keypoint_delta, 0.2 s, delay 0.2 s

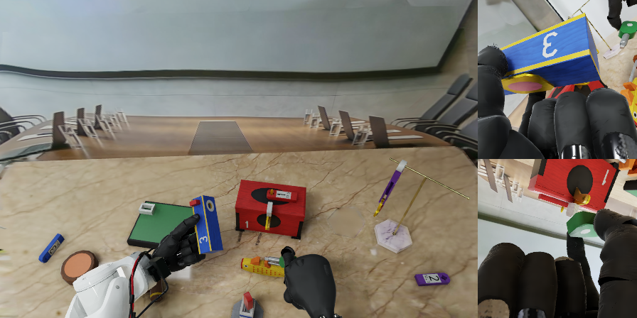R 99 666 341, -52 56 64, -14 69 -71, 22, tips 9 -128 188, 11 -162 187, -3 -130 114, 11 -124 105, 25 -126 96. L -81 598 405, 61 -69 38, 55 72 42, 37, tips -21 131 204, -18 171 191, -25 138 99, -4 131 97, 12 130 94. Camera 810, -1 71 70, 100 2 0

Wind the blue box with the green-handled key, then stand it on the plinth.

R471468520483469499502448545 L500500500480473484521527515t500500500i500500500
